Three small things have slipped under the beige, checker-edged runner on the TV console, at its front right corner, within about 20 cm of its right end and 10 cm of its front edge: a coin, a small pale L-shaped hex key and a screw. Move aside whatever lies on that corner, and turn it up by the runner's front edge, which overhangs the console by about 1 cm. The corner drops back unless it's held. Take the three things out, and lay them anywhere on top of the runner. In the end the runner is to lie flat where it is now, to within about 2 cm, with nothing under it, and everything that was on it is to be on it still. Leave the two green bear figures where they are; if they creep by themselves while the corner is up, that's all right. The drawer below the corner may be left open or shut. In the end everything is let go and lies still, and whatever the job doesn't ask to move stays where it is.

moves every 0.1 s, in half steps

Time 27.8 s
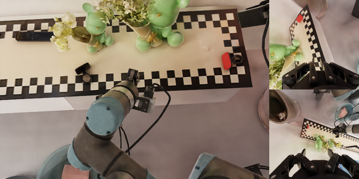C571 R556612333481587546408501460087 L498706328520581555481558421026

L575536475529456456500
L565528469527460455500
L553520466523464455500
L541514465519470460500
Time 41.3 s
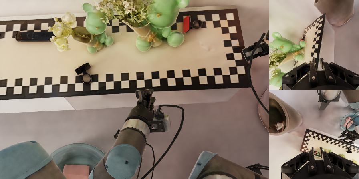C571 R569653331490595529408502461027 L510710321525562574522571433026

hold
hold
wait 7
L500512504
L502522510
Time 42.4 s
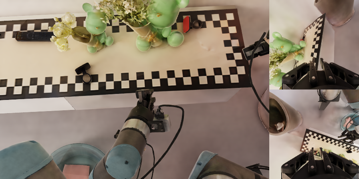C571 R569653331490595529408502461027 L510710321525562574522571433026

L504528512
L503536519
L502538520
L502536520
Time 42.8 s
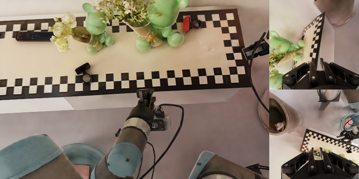C571 R569653331490595529408502461027 L510714323525562574522571433026

L499530523
L495526528
L494516530
L491506533
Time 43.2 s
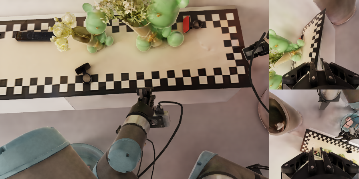C571 R569653331490595529408502461027 L510717326525562574522571433026

L491492527
L494480519
L493468517
L496456516
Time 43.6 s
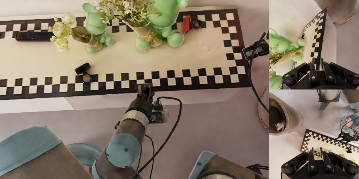C571 R569653331490595529408502461027 L509716328525563574522571433026

L493450523
L490448528
L487450536
L486452540
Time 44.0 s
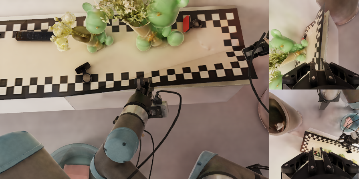C571 R569653331490595529408502461027 L508710331525563574522571433026

L487460538
L488468534
L490476530
L492482525
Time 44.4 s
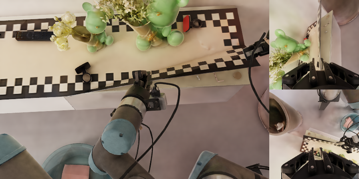C571 R569653331490595529408502461027 L507706335525563574522571433026

L493486521
L494490519
L495492517
L493492517
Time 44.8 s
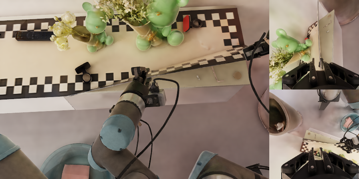C571 R569653331490595529408502461027 L506705337525563574522571433026

L494494515
L494494515
L495496513
L495496511
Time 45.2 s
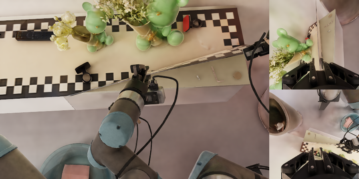C571 R569653331490595529408502461027 L506704339525563574522571433026

L496496509
L496498509
L496498509
L496498509
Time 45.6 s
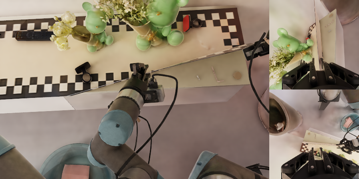C571 R569653331490595529408502461027 L505704340525562574522571433026

L496498509
L496500509
L496500509
L496500509
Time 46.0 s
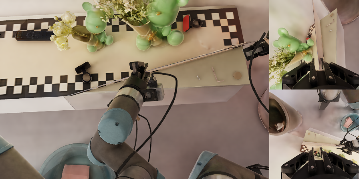C571 R569653331490595529408502461027 L505703341525562574522571433026

L496500509
L496500509
L497502507
L498502506
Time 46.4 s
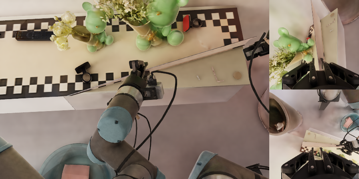C571 R569653331490595529408502461027 L505703342525562574522571433026

L498502504
hold
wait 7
R500506506
R497528518
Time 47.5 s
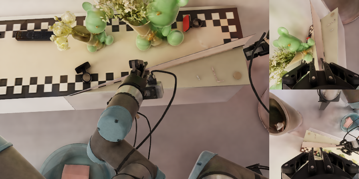C571 R569653331490595529408502461027 L505704342525563574522571433026

R494562536496502500500
R484604554493504501500
R473646565491506501500
R457682567489508500500
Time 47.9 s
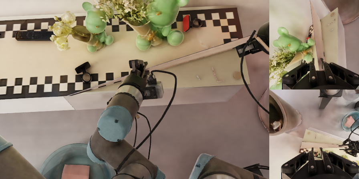C571 R568663337490596527408501462027 L505704342525563574522571433026

R441710560487508499500
R428726544486508498500
R417728522486508496500
R416720500488508497500
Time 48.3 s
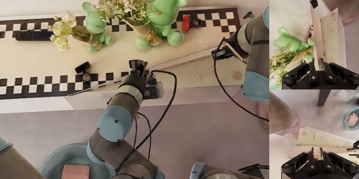C571 R561689344492597522406500465027 L505703342525562574522571433026

R419698481491508496500
R429666473493506497500
R445622471494506498500
R464578478
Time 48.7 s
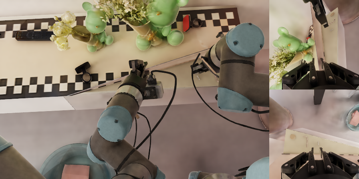C571 R553709342493598520405500468027 L505703342525562574522571433026

R478546484
R489524491
R494512493
R497506497
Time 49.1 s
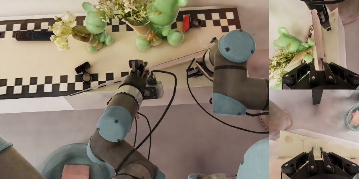C571 R550714341494598519405500469027 L505703342525562574522571433026

R499502497
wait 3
R499504502
R498508504
R498512506
R498512506
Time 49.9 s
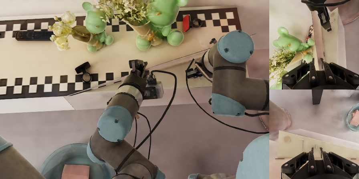C571 R550715340494598518405500469027 L505704342525563574522571433026

R498512506
R500512506
R500510506
R500510506
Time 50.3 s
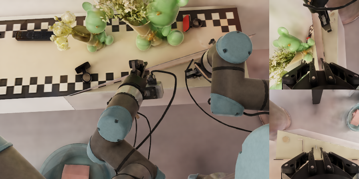C571 R550717341494598518405500469027 L505704342525563574522571433026

R500508506
R500508506
R500508506
R500508506
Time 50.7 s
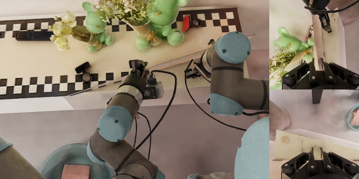C571 R550718341494598518405500469027 L505703342525563574522571433026

R500506506
R500506504
R500506504
R500506504
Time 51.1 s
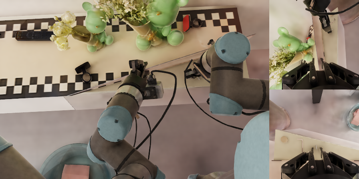C571 R549719342494598518405500469027 L505703342525563574522571433026

R498506504
R498506504
R498506504
R499504502
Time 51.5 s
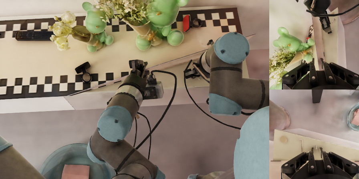C571 R549719342494598518405500469027 L505703342525563574522571433026

R501504503
R501504503
R501504503
R502504501
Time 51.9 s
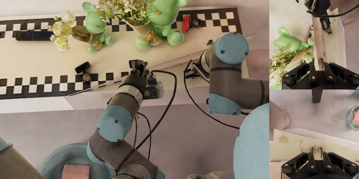C571 R549720342494598518405500469027 L505703342525563574522571433026

hold
hold
hold
hold
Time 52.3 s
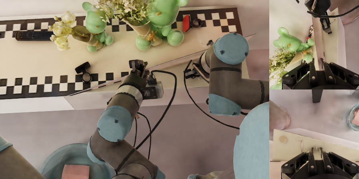C571 R549720342494598519405500469027 L505703342525562574522571433026

R500500500
R500498500
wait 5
R500496500
hold
hold
hold
hold
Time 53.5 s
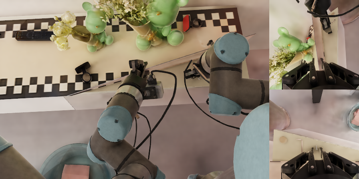C571 R549720342494598518405500469027 L505703342525562574522571433026

hold
hold
hold
hold
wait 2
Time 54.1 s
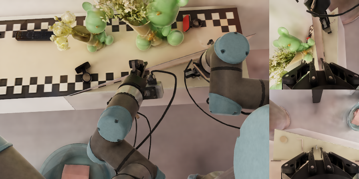C571 R549719342494598519405500469027 L505703342525562574522571433026

R498502499500500500473
R498502499500500500473
R498502499500500500473
hold
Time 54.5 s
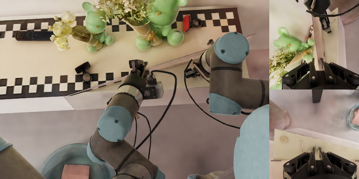C571 R549719342494598519405500469011 L505703342525562574522571433026

R499502497498498499482
R501502498498498499495
R501500498498500499495
R501500498500500500495
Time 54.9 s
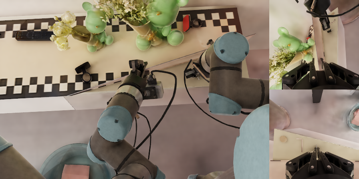C571 R549720342494598518405500468005 L505703342525562574522571433026

hold
hold
hold
hold
R502488496
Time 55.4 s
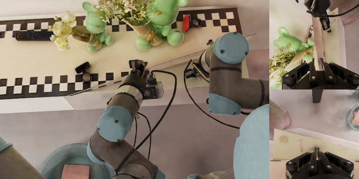C571 R549720342494598519405500468005 L505703342525562574522571433026

R502476494
R506442485
R509410478
R513378475
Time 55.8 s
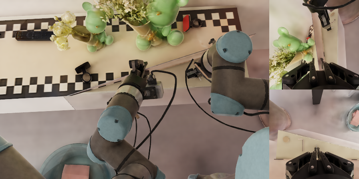C571 R550716341494598518405500469005 L505703342525562574522571433026

R513354473
R517340485
R516332498
R516330518
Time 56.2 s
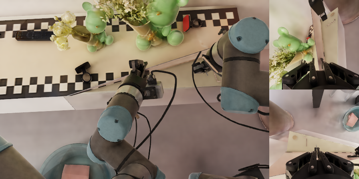C571 R552696338494598518405500469005 L505703342525562574522571433026

R517330531
R515330541
R516330546
R513370538
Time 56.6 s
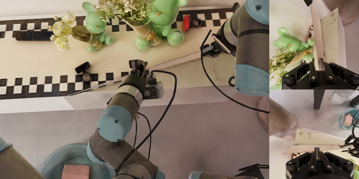C571 R554677343494598518405500469005 L505703342525562574522571433026

R509410525
R505446515
R503472508
R502484505
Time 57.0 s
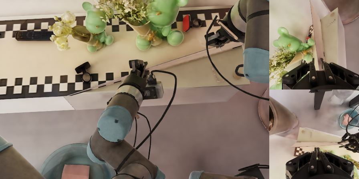C571 R554669345494598518405500469005 L505703342525562574522571433026

R501490503
R501494503
hold
hold
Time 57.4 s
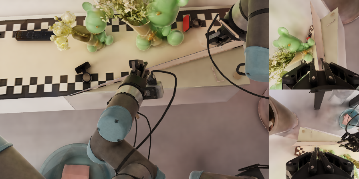C571 R554668345494598519405500469005 L505703342525562574522571433026

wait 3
R502510510498502499495
R506532537496508500495
R514566575494516500495
R522608615489526500495
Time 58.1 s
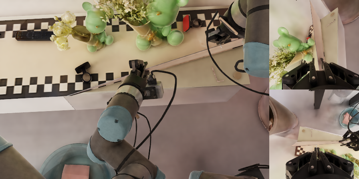C571 R555670348494598518404500470005 L505703342525562574522571433026

R526654645487536499495
R529696659486542498495
R523664627490534498495
R522684620490534498495
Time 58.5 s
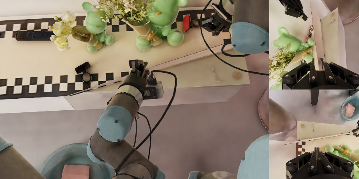C571 R559690366497599513401499486005 L505703342525562574522571433026

R519690605490534498495
R516690591490532498495
R512662570493526497495
R508616544494518498495
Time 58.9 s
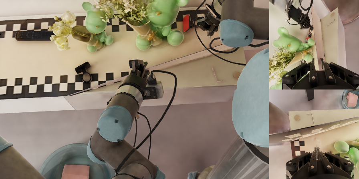C571 R561711378499599510400499499005 L505703342525562574522571433026

R504572526496510498495
R501538513498506499495
R500520506
R499510502
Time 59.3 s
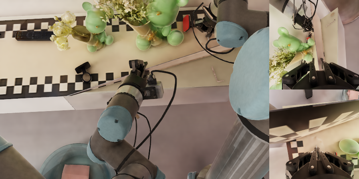C571 R561717380500600509400500503005 L505703342525562574522571433026

R500506500
hold
hold
hold
